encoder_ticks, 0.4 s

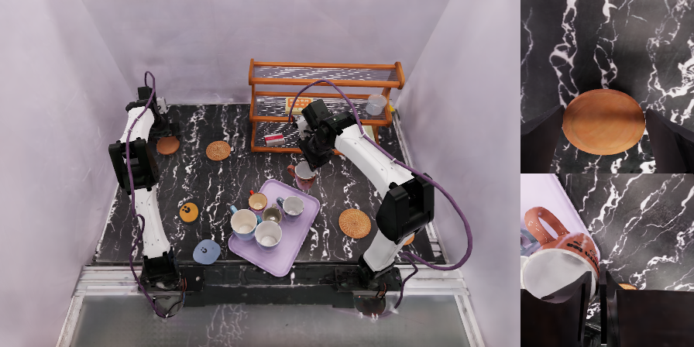R joints 27 97 90 -62 -2 -6, 318 -144 165, 30 18 -94, 54 -84 1, 6. L joints 10 139 124 -49 2 0, 536 404 44, 42 5 -90, 17 -99 2, 87. Camera -185 0 942, 52 3 -85, 0 -100 -3
2358,3153,3072,1338,2028,1985,6,2165,3632,3454,1489,2067,2046,87

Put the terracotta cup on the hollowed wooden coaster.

2263,3046,2955,1371,2012,1965,0,2164,3641,3495,1506,2055,2044,81
